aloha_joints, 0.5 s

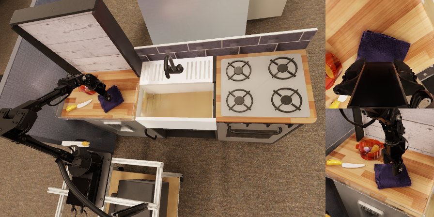R joints -3 10 31 -1 46 34, 290 -20 44, 3 -3 -100, -60 -80 0, 51. Camera -1 -501 700, 31 30 -90, 10 -96 -28
[-0.049, 0.166, 0.539, -0.017, 0.804, 0.586, 0.99]

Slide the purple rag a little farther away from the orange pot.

[-0.065, 0.173, 0.543, -0.004, 0.804, 0.559, 1.00]
